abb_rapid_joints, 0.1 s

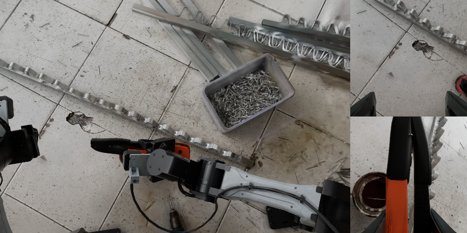R joints 65 98 68 -12 11 -28, 229 109 158, 48 59 -65, 86 -20 46, 37. L joints 14 78 98 -84 6 11, 277 359 310, 46 0 -89, 2 -100 1, 66. Camera 109 42 1049, 21 -3 -98, -15 -99 0
T_ROB_R: MoveAbsJ [65.1,97.7,67.8,-11.6,11.2,-27.6], vmax, fine, tool0;
T_ROB_R: g_MoveTo 37.0;
T_ROB_L: MoveAbsJ [13.5,77.7,98.3,-83.9,6.1,10.9], vmax, fine, tool0;
T_ROB_L: g_MoveTo 66.0;

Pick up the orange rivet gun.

T_ROB_R: MoveAbsJ [63.2,90.2,58.6,-14.2,2.6,-21.4], vmax, fine, tool0;
T_ROB_R: g_MoveTo 0.0;
T_ROB_L: g_MoveTo 64.9;
